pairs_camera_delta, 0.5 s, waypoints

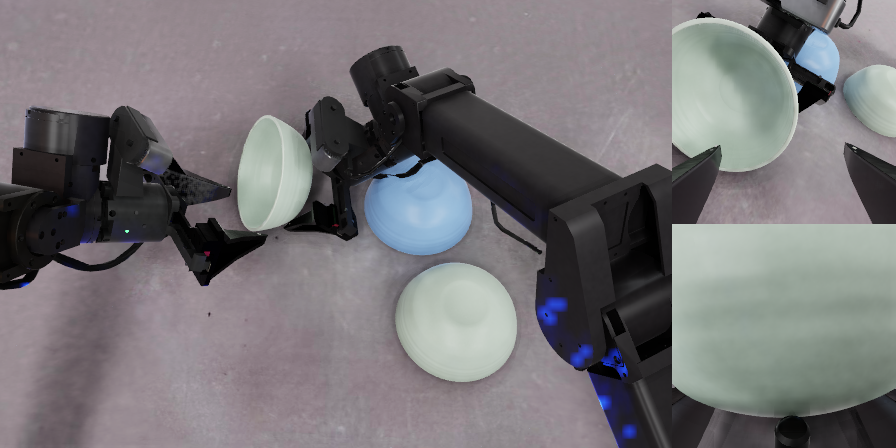R -56 -37 696, -78 38 50, -9 -86 51, 88. L -105 -9 595, 78 1 63, 52 56 -64, 89. Camera 604, 0 -49 -87

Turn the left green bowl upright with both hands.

R: rotation rx=+0.1 ry=+0.0 rz=+0.0 grip=+1 | L: position x=+7 y=-12 z=-17 rotation rx=+2.9 ry=+3.5 rz=+0.2
